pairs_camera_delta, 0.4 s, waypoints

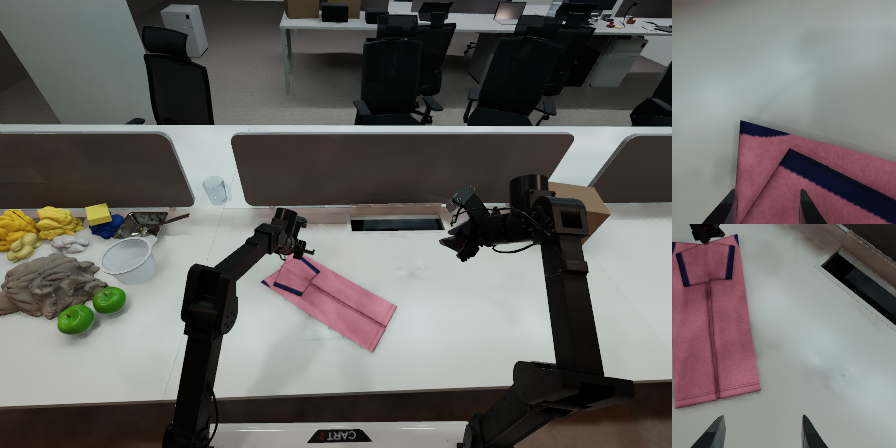R 257 30 689, -51 15 85, 68 -53 51, 38. L -142 86 1013, 10 22 97, 95 27 -15, 30. Camera 856, 3 -70 -71

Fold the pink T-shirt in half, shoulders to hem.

R: position x=+1 y=+2 z=-1 rotation rx=-1.8 ry=-1.1 rz=+1.0 grip=+1 | L: position x=-3 y=-3 z=+18 rotation rx=+1.3 ry=+0.0 rz=+0.6 grip=+1
